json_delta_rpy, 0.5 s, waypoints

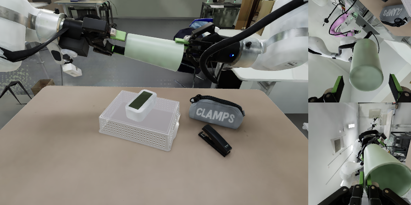R 486 -63 336, -2 99 14, -1 14 -99, 4. L 483 87 327, 0 -98 -21, 71 15 -69, 83. Camera 20 10 484, 78 -1 -62, 0 -100 2

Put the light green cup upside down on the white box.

{"right": {"position": {"x": 0.0, "y": 0.1, "z": 0.1}, "grip": 0.00}, "left": {"position": {"x": -0.4, "y": -23.8, "z": -5.2}, "rotation": {"roll": -0.1, "pitch": 0.1, "yaw": -0.4}, "grip": 0.51}}
